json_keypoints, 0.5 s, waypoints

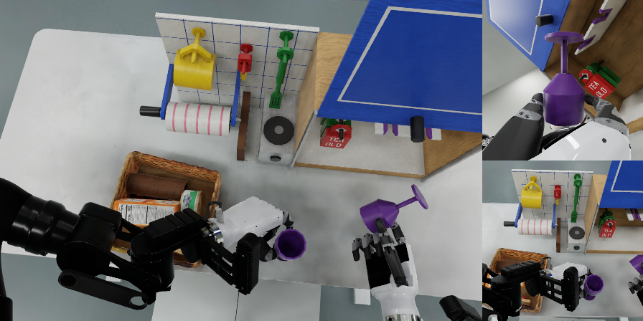R 317 -224 152, 79 44 44, 59 -34 -73, 47, tips -3 133 204, -1 182 211, -20 118 166, -41 124 160, -62 131 156. L 250 -82 83, -32 -70 -63, 91 -42 0, 6, tips 14 126 199, 15 154 214, 27 115 170, 49 119 164, 70 124 158. Camera 176 0 757, 32 3 -95, 13 -99 1
{"right": {"points": [222.3, -276.5, 99.9, 296.9, -212.7, 176.6, 336.5, -235.2, 127.6], "thumb": [-3.4, 133.4, 203.6], "index": [-1.2, 182.4, 210.6], "middle": [-19.5, 118.1, 166.3], "ring": [-41.2, 123.5, 160.4], "little": [-62.5, 131.1, 156.0]}, "left": {"points": [288.9, 3.0, 158.8, 262.0, -86.9, 82.8, 238.6, -76.2, 82.8], "thumb": [13.5, 126.3, 198.6], "index": [14.6, 154.3, 213.9], "middle": [26.9, 115.4, 169.9], "ring": [48.7, 119.5, 163.8], "little": [70.2, 124.4, 157.7]}}

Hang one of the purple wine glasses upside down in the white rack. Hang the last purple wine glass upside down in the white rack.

{"right": {"points": [270.1, -295.9, 118.8, 349.7, -214.9, 158.9, 363.6, -228.0, 152.8], "index": [-1.2, 182.4, 210.7], "middle": [-19.5, 118.0, 166.2], "ring": [-41.2, 123.5, 160.3]}, "left": {"points": [288.6, 3.0, 158.8, 259.1, -85.7, 82.8, 240.9, -77.4, 82.8], "middle": [26.9, 115.3, 169.8]}}
